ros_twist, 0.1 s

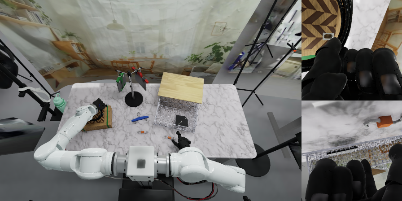R 272 -226 68, 58 66 -47, -80 55 -23, 47, tips -9 -116 196, 12 -163 198, 11 -119 113, 15 -111 103, 21 -115 96. L 487 385 139, 16 34 -93, 90 -44 0, 8, tips -18 147 195, -14 151 195, -11 118 119, -7 115 105, 2 117 92. Camera -141 -50 1289, 52 2 -85, 2 -100 -1

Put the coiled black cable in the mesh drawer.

right_twist: {linear: {x: 0.000, y: 0.000, z: 0.000}, angular: {x: 0.00, y: 0.00, z: 0.00}}
right_gripper: {position: 0.049}
right_thumb: {thumb_x: 0.000, thumb_y: 0.000, thumb_z: 0.000}
right_index: {index_x: 0.000, index_y: 0.000, index_z: 0.000}
right_middle: {middle_x: 0.000, middle_y: 0.000, middle_z: 0.000}
right_ring: {ring_x: 0.000, ring_y: 0.000, ring_z: 0.000}
right_little: {little_x: 0.000, little_y: 0.000, little_z: 0.000}
left_twist: {linear: {x: 0.005, y: -0.071, z: 0.015}, angular: {x: -0.05, y: -0.01, z: -0.09}}
left_gripper: {position: 0.000}
left_thumb: {thumb_x: 0.000, thumb_y: 0.000, thumb_z: 0.000}
left_index: {index_x: 0.000, index_y: 0.000, index_z: 0.000}
left_middle: {middle_x: 0.000, middle_y: 0.000, middle_z: 0.000}
left_ring: {ring_x: 0.000, ring_y: 0.000, ring_z: 0.000}
left_little: {little_x: 0.000, little_y: 0.000, little_z: 0.000}
